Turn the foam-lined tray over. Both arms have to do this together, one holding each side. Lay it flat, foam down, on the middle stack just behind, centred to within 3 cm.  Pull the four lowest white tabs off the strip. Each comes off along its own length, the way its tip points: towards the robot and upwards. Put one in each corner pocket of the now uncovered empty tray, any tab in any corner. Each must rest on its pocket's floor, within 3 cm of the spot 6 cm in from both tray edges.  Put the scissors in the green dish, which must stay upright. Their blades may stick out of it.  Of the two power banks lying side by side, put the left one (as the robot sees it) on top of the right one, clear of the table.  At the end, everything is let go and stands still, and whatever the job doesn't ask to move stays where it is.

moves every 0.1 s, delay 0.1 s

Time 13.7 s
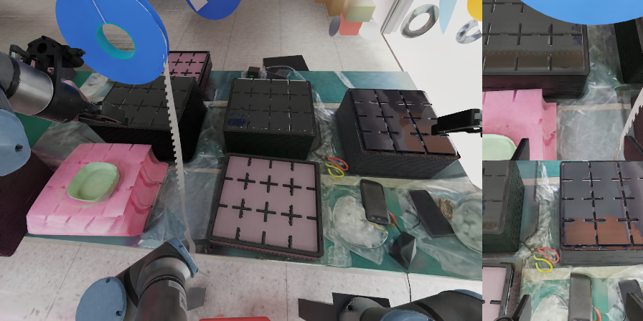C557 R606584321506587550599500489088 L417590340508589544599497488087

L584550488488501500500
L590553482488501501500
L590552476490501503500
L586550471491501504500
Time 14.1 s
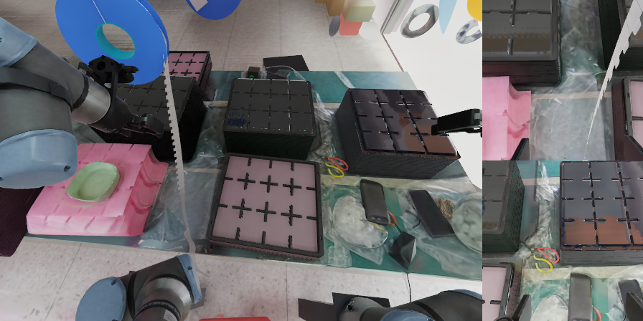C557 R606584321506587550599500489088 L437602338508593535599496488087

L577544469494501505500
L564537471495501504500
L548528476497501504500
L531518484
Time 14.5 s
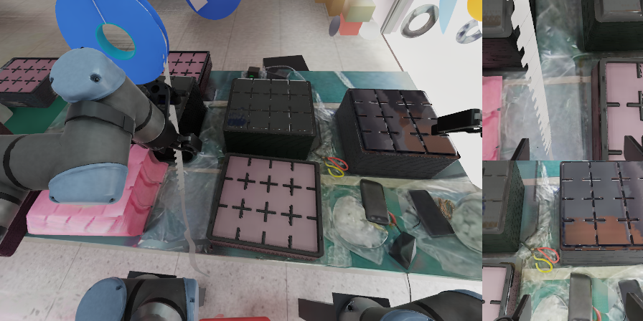C557 R606584321506587550599500489088 L456612331506595529599498487087

L518511490
L509506495
L504504497
L502502499
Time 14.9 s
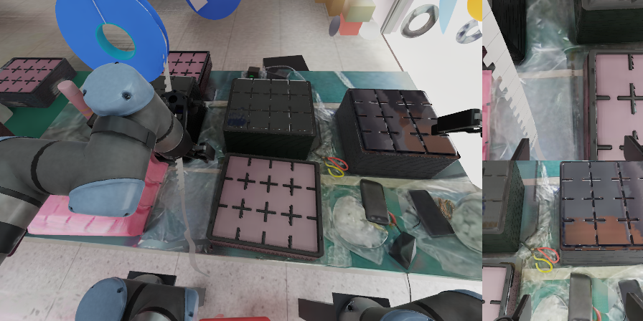C557 R606584321506587550599500489088 L461615328504596528599500487087

hold
hold
hold
L501504505
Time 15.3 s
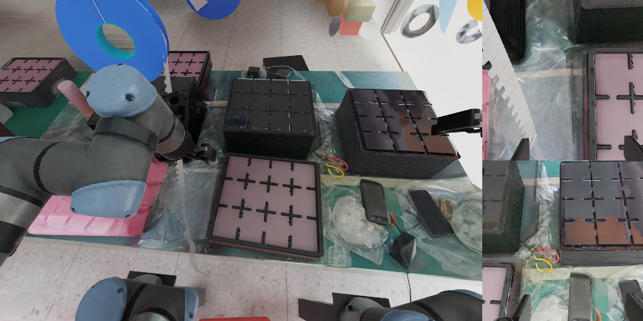C557 R606584321506587550599500489088 L462616328504596528599500486087

L506515519497500500500
L514532537495500500500
L523554554492501500500
L532574568490501501500
L538592572488501501500
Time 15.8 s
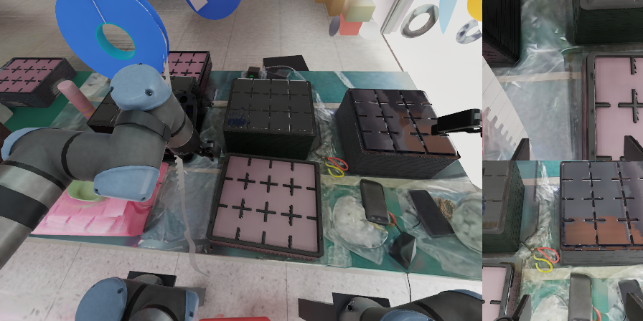C557 R606584321506587550599500489088 L465623335504597524599500486087

L540602568488501502500
L531581550491501502500
L527576539492501502500
L520559527494501501500
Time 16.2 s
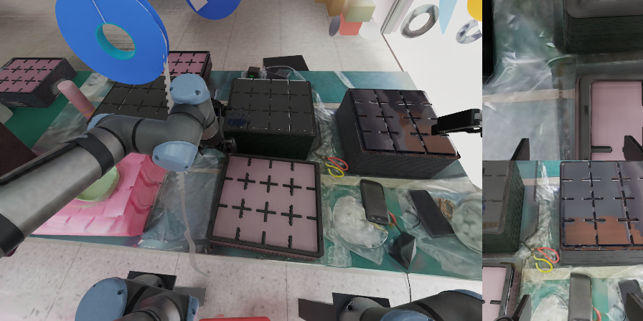C557 R606584321506587550599500489088 L473645351503599515599500485087

L514541518496501501500
L508525512
L505513507
L502505504
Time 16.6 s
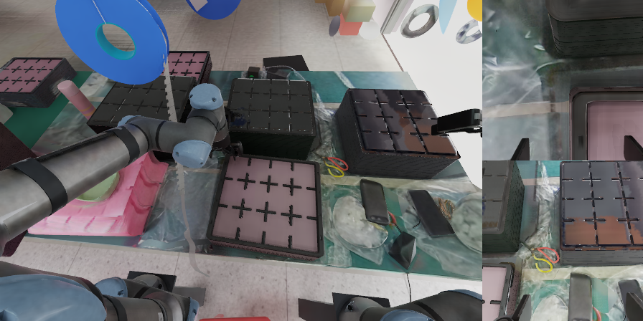C557 R606584321506587550599500489088 L477656356502599510599500485087

L501501503
L500500502
L500499502
L500499502
L500499502
L500498502
L500498502
L500498501
hold
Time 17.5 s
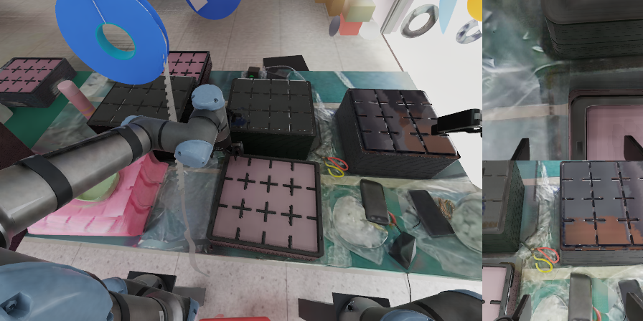C557 R606584321506587550599500489088 L478658356501599510599500485087

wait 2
R496505503499499501500
R486520513495497504500
R471542526489494509500
R455569539482491514500
R441595548476489521500
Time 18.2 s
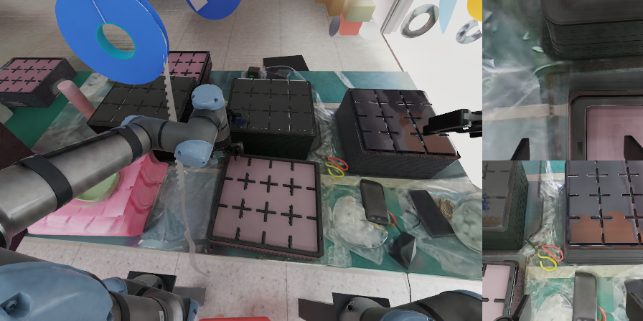C557 R604586323504588548600501491088 L478657356501599510599500485087

R450581539479491518500
R445596539477491523500
R441607537475491527500
R453587528480493523500
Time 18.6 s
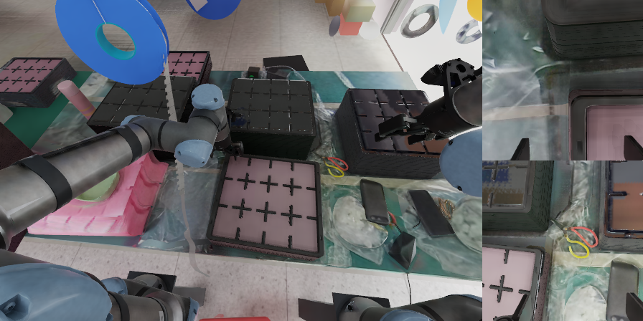C557 R590609334484594529598517498088 L478657357501599510599500484087

R450597526478494527500
R452600522477495530500
R452604519477497533500
R456600514478499534500
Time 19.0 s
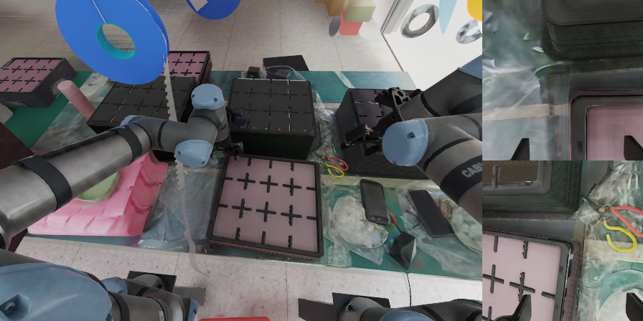C557 R577633341462592509592539498088 L478657357501599510599500484087

R464586509481500531500
R474564505486501524500
R484541503491501516500
R491524501495501509500
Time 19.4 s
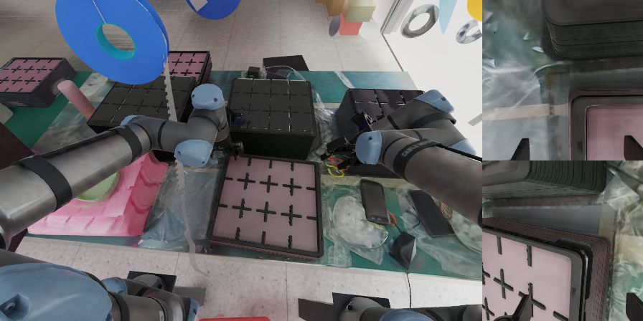C557 R568654344440580495580560491088 L478657357502599510599500484087

R495512501498501505500
R498506500
R499503500
hold
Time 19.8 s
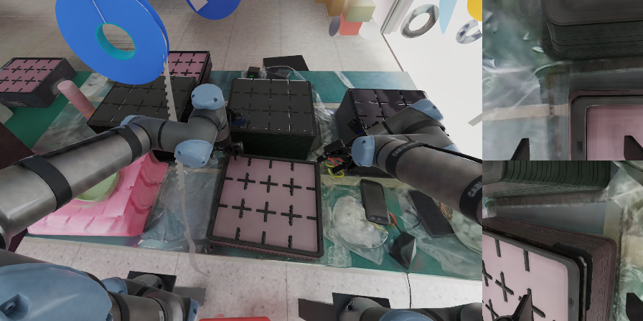C557 R566658344435576493576564488088 L478657357502599510599500484087

hold
hold
hold
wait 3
R498503500500500500460 L501505501500500500460
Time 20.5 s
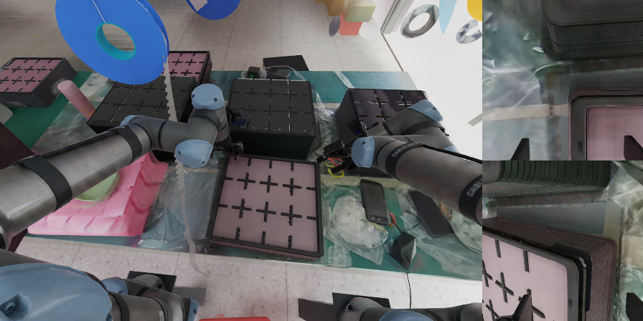C557 R566659344435575493576564488088 L478657357502599510599500484087

R495506500500500500460 L502509502500500500460
R493509500500500500460 L502512503500500500460
R492510499 L503514502
R492510499500500500464 L503515501499500500460
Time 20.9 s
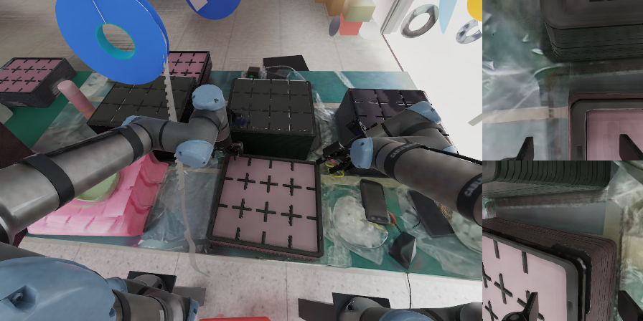C557 R565660344435575493575564488068 L478658357502599511599500485073

R492509499500500500480 L503515501499500500467
R493508499500500500493 L502513501499500500483
R495505500500500500493 L501509500500500500460
R497503500 L501506499500500500460
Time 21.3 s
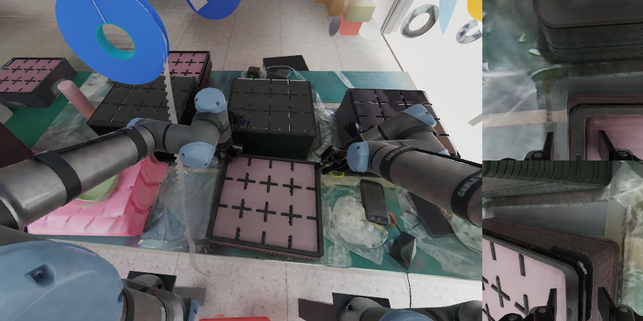C557 R564662344435575493575564488041 L479661358502599510599500485041

R498502500 L500504499500500500463
L500502498500500500468
R499494498503500499494 L503491497502500500475
R498487496506500499494 L506481495505500499486
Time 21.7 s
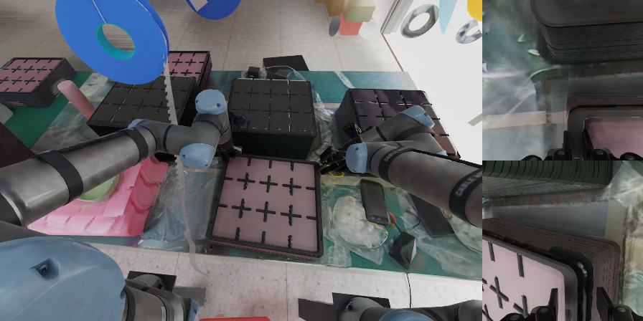C557 R563663344435575493575564488040 L479662358502599511599500485014

R499487496505500499494 L506481495505500499486
R499488497505500499490 L505484496505500499486
R499492498503500499464 L503490497503500500490
R499495499502500499466 L501495498
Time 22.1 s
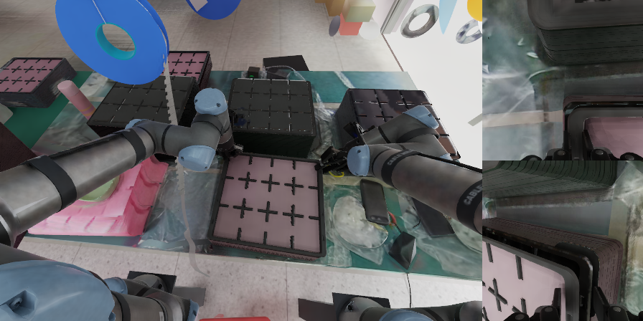C557 R563660343435576496576564490034 L480658357503599514599500485014

R499497500501500500466 L500497498
R500498500500500500468 L500499498
R500499500500500500481
R500498500500500500481
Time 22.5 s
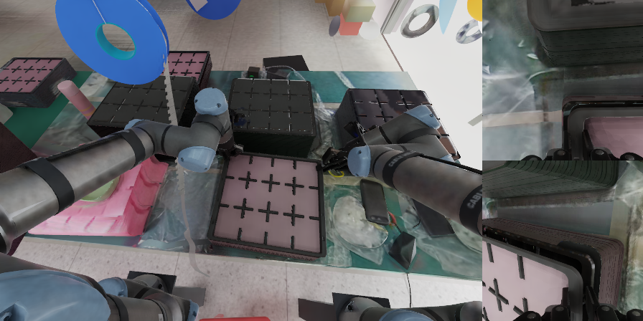C557 R563660343435576497576564490019 L480657357502599516599500485014

R500498500500500500481
hold
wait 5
R503478492505499499490 L502479491504501492490
R506457484510499498490 L505457483508502485490
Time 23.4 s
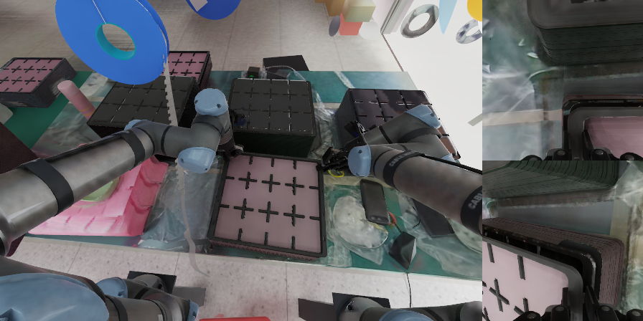C557 R563659343435576497576564491019 L480657357502599516599500485014

R508441478515499498490 L506440476512502478490
R508431474518499497490 L506428472514503474490
R507430474519498497490 L505426471515504471514
R505431474520498497490 L503428471516504470512
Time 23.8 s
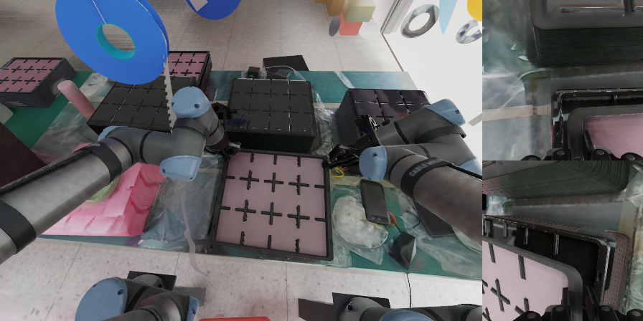C557 R564646339436577505577564498019 L482645352518596523597486482015

R503434475519498497490 L502432471515506470512
R502437476519498497490 L501435472515507470511
R501440477519498497490 L501438473514508470510
R500441479519497497490 L502441474514510470500
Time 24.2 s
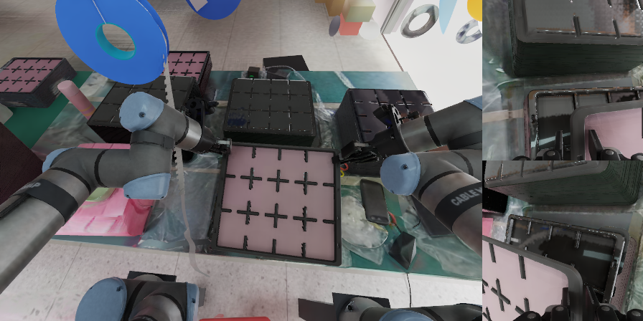C557 R565629333438577517579561510019 L482628344542584533590464475027

R499444481519497497490 L501443477514512470473
R498445484520497497490 L501444479514513471473
R497448488521497498490 L500445484515515472473
R496449491522497498490 L499446487516517474490
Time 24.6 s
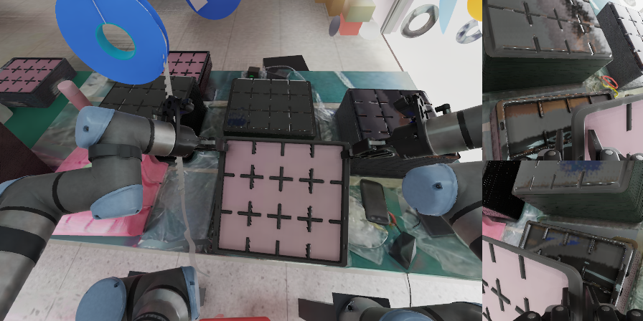C557 R565615329439574528580557521019 L483615338565567535576447462023

R495451494522494501490 L498447491516519477480
R494452496522490503490 L498447493517521479481
R494455496521485506490 L499448495518523483481
R494457496520480508490 L499450495518525486490
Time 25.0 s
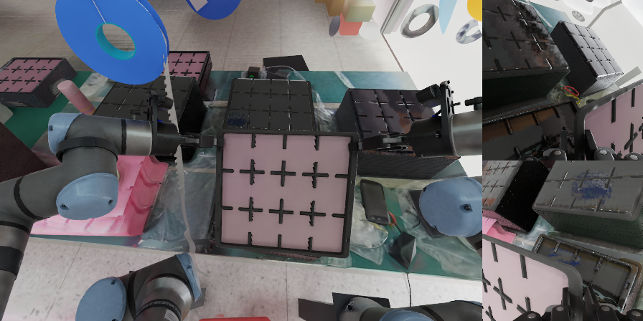C557 R565603327438568539579551535019 L482603335582549530557440444019

R495459496520476508490 L500454496518526490490
R495462496519474508490 L500457496518527493490
R496466496519472505490 L500461497519528497490
R497469497519472504490 L500465497519528500490
